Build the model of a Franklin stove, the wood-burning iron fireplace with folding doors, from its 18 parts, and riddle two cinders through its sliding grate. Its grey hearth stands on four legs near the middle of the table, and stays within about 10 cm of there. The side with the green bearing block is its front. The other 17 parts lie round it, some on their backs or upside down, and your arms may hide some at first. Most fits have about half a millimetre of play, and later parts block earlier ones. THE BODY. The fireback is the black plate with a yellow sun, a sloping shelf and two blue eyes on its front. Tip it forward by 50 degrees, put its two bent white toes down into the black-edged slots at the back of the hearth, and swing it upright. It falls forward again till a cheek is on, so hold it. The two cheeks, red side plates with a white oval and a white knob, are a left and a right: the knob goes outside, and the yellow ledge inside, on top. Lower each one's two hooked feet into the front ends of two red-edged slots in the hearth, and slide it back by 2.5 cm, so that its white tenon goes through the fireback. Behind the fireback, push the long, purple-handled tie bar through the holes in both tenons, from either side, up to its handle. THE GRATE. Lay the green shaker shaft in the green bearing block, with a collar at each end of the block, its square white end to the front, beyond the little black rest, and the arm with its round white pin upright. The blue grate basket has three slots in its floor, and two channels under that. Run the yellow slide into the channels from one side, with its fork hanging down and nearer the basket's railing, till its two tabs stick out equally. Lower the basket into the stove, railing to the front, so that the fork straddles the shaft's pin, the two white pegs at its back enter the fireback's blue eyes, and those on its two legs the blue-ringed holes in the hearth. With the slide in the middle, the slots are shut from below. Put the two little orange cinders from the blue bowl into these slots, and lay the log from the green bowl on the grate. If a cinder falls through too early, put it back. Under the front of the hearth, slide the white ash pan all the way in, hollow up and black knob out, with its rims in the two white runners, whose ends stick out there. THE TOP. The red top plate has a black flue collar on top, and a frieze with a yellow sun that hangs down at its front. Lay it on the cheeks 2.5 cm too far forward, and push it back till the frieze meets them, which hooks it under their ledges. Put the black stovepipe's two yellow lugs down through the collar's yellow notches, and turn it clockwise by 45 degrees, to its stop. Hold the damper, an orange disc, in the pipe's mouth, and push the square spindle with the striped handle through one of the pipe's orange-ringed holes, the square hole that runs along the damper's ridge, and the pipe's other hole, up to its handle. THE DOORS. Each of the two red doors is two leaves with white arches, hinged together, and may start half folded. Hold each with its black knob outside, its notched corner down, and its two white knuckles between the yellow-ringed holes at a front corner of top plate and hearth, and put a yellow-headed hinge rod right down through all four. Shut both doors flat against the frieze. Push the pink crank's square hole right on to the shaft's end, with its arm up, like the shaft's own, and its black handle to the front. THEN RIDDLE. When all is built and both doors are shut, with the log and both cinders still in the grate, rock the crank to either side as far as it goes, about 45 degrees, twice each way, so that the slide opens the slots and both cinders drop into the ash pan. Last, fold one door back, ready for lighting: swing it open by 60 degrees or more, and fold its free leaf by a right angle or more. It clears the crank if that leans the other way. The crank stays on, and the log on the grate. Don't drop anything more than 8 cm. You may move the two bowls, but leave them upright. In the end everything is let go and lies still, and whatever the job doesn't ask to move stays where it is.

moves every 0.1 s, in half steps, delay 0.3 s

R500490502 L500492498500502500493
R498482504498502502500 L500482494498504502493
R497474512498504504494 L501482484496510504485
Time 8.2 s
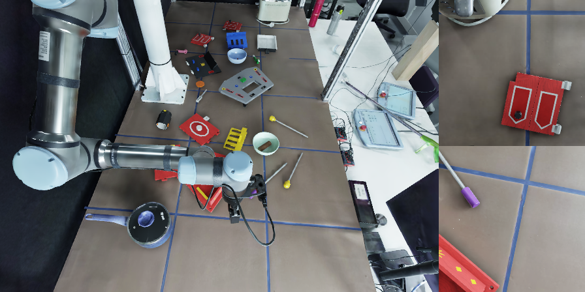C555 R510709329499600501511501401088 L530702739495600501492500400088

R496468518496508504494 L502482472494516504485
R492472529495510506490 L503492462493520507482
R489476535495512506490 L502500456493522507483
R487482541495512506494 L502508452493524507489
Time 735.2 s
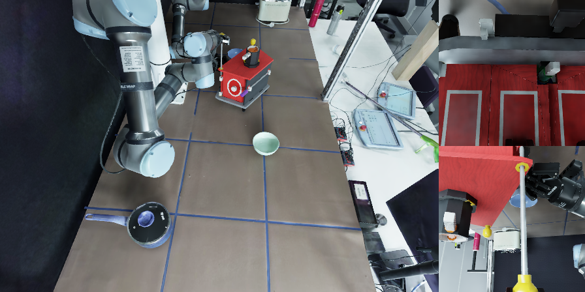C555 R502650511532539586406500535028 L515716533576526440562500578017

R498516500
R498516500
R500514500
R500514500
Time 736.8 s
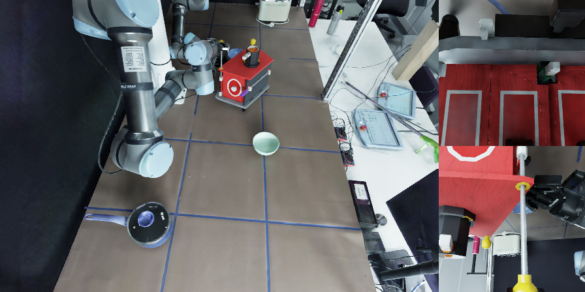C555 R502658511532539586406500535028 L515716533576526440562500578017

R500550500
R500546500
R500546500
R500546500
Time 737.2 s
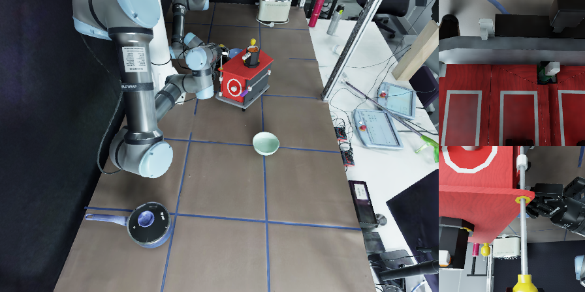C555 R502664511532539586406500535028 L515716533576526440562500578017

R500548500
R498548500
R498546500
R498544502
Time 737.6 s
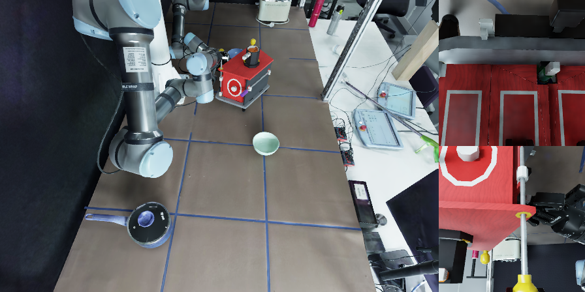C555 R502670511532539586406500535028 L515716533576526440562500578017

R500532502
R500526502
R500522502
R500518502
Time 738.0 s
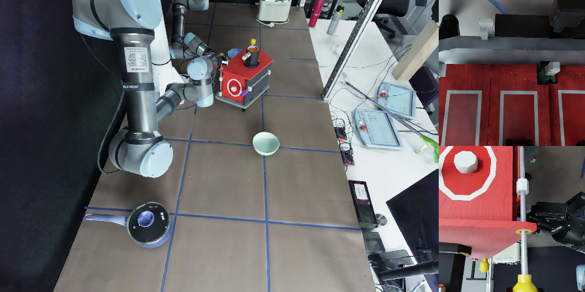C555 R502675511532539586406500535028 L515716533576526440562500578017

R500516500
R500514500
R500514500
R500514502
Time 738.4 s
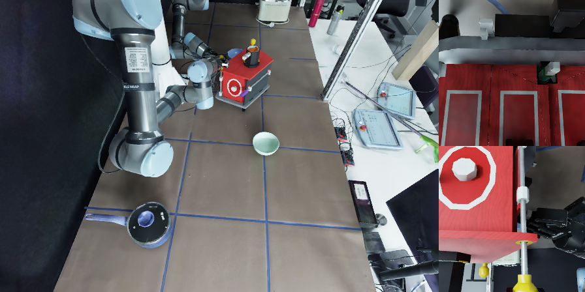C555 R502678511532540586406500535028 L515716533576526440562500578017

R500514502
R500514502
R500514502
R498516502
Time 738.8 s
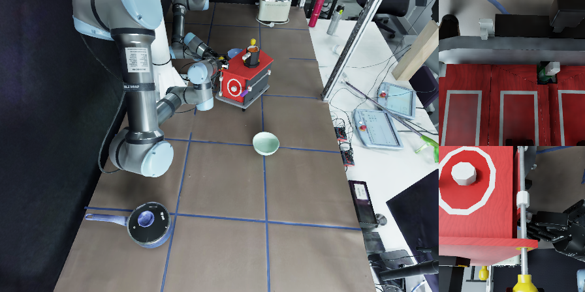C555 R502680511532539586406500535028 L515716533576526440562500578017

R498516500
R500516500
R498514500
R500510500
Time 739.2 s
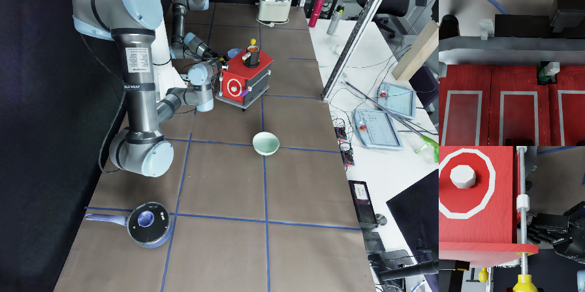C555 R502682511532539586406500535028 L515716533576526440562500578017

R500510502
R500508502
R500508502
R500508502
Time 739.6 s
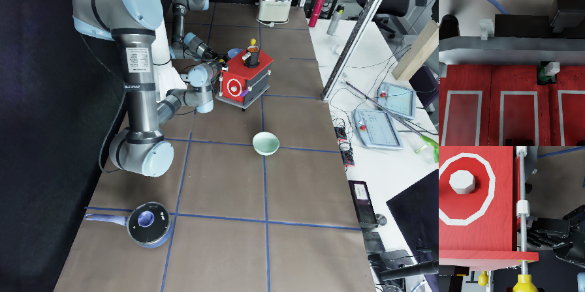C555 R502684511532539586406500535028 L515716533576526440562500578017

R500508502
R498508502
R498506502
R498506502
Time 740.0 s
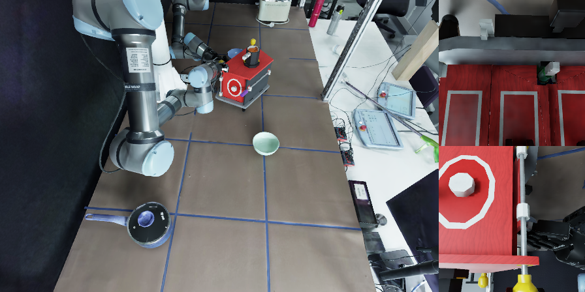C555 R502685511532539586406500535028 L515716533576526440562500578017

R500506500
R500506500
R500506500
R500506502
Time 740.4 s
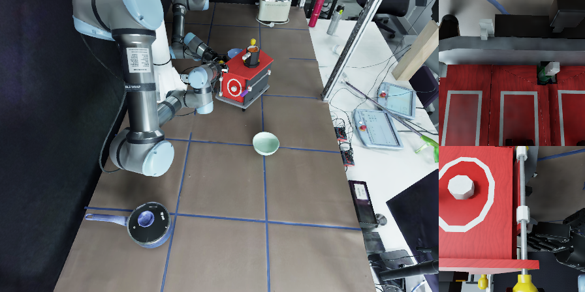C555 R502686511532539586406500535028 L515716533576526440562500578017

R500508502
R500508502
R500506502
R500504500
